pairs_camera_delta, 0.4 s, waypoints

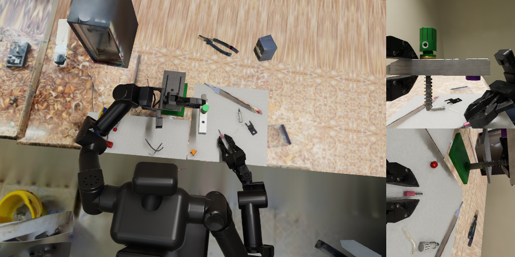R 146 48 1466, -36 -72 60, 92 -37 11, 22. L 41 -108 1328, 99 9 11, -13 20 97, 26. Camera 1445, 0 -28 -96

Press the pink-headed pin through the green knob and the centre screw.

R: position x=+1 y=+1 z=+4 rotation rx=+0.1 ry=+0.0 rz=-0.1 grip=-1 | L: position x=+0 y=+0 z=+0 grip=-26
